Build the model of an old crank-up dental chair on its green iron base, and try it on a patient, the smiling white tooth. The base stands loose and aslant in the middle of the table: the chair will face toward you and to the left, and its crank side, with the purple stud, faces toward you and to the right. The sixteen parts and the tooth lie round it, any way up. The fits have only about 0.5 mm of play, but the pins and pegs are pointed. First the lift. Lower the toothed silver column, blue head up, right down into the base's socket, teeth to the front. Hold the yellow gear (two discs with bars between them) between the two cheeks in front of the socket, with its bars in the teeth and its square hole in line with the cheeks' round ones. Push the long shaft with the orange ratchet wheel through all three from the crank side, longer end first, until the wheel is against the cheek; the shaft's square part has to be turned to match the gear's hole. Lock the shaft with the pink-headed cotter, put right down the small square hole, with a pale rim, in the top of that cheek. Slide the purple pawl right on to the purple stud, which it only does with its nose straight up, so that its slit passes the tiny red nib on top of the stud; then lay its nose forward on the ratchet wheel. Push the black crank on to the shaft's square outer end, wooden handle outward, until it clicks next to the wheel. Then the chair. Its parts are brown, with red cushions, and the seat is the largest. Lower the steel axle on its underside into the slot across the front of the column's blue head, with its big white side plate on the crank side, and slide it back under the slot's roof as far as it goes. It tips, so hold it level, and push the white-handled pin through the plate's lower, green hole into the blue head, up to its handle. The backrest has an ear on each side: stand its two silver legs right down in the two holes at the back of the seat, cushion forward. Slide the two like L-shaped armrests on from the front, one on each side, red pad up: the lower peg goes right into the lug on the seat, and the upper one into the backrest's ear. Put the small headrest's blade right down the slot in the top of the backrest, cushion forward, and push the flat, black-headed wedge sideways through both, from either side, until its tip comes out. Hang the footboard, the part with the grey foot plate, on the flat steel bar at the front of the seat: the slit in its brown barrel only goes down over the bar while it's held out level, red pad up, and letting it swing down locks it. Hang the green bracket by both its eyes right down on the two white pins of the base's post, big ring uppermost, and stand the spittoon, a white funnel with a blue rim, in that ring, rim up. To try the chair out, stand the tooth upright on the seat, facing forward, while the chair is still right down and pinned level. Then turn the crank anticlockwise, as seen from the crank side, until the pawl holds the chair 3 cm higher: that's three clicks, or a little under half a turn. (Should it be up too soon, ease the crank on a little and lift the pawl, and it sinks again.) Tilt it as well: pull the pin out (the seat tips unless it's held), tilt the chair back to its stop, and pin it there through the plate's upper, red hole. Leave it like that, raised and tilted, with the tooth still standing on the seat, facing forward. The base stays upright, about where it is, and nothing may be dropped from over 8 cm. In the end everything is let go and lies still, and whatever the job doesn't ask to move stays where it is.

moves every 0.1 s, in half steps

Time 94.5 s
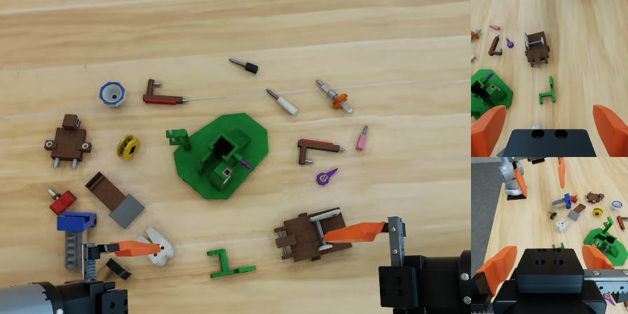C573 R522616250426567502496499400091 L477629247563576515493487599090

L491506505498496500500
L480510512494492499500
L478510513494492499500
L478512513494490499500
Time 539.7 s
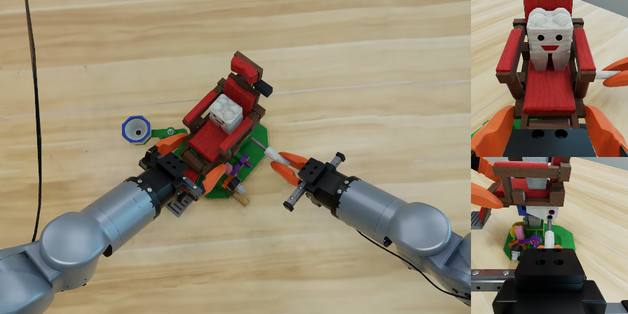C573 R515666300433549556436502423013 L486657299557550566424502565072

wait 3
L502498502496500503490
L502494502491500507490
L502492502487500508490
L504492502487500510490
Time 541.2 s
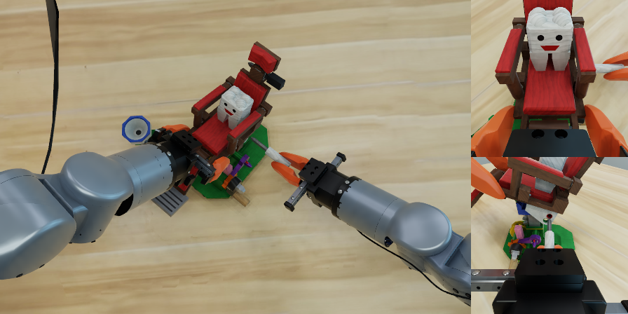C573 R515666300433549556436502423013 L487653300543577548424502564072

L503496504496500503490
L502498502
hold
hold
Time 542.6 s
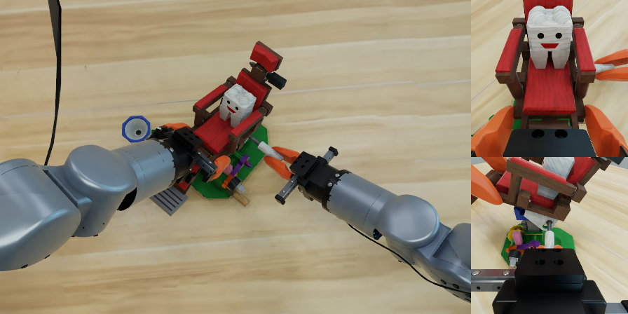C573 R512666302434550556436502423013 L488653300542578547424502564072

R491500507
R489500507
R489500507
R491500507
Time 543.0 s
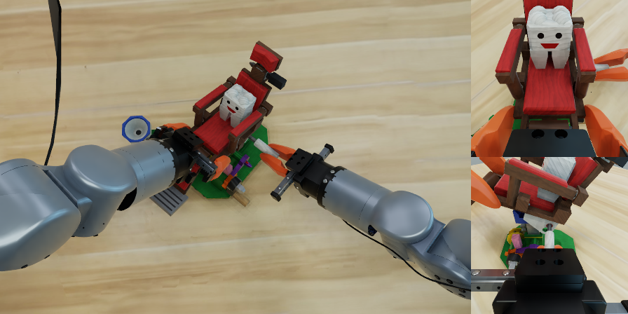C573 R511666304434550556436502423013 L488653300542578547424502564072

R491500507
R491500507
R491500507
R489500507
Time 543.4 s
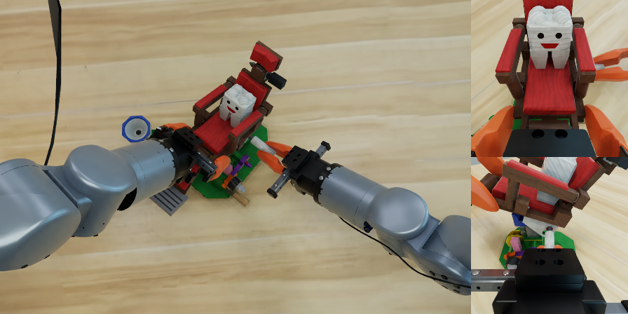C573 R509666305434550556436502423013 L488653300542578547424502564072

R491500505
R491500505
R491498505
R489498507
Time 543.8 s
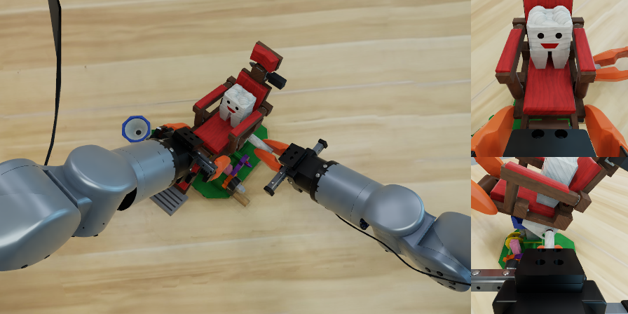C573 R508666306434550556436502423013 L488653300542578547424502564072

R489498509
R491498505
R496498503
R496498501
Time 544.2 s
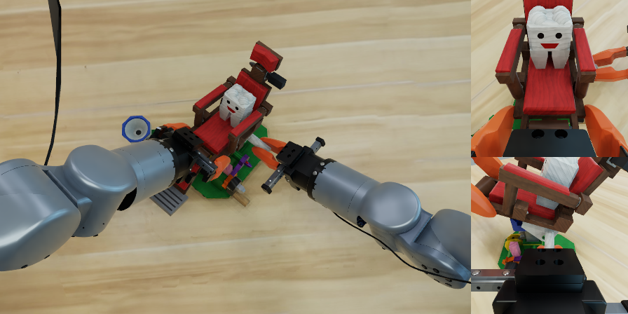C573 R507666306434550556436502423013 L487653300542578547423502564072

R496498501
R496498501
R496498501
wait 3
R498500502500500500516 L500500500500500500515
R500500502500500500516 L500500500500500500515
R509494493500500500511 L495490493500500500510
